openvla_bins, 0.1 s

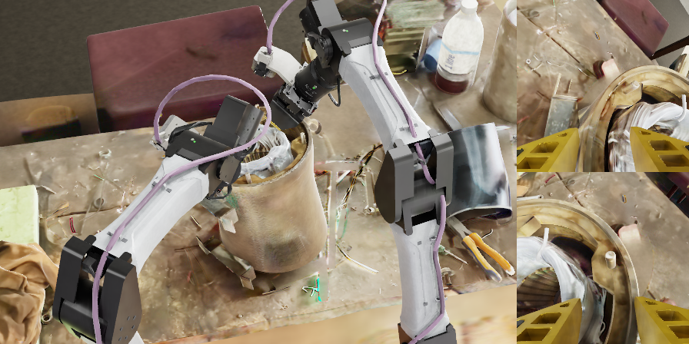R 33 -105 1435, -56 41 72, 38 -65 66, 37. L -84 -12 1361, -17 -3 98, 58 -81 7, 38. Camera 1261, 0 -67 -74

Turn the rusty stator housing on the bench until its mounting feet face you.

131 130 126 125 135 138 103 126 125 130 130 137 140 102
